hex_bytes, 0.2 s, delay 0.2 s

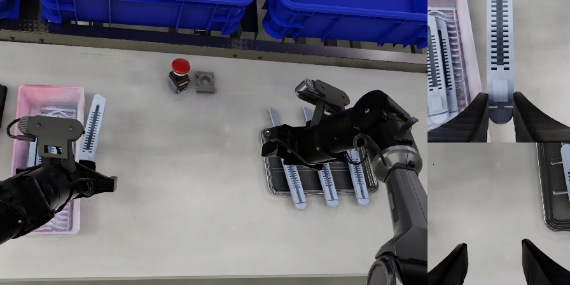R 242 722 357, -40 90 19, 91 41 -3, 43. L -79 750 315, 20 81 56, 98 -16 -11, 21. Camera 875, 16 88 45, 98 -18 0

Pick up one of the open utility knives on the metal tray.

8058A08507397AC76F8E17D278683589E8237B5FFF
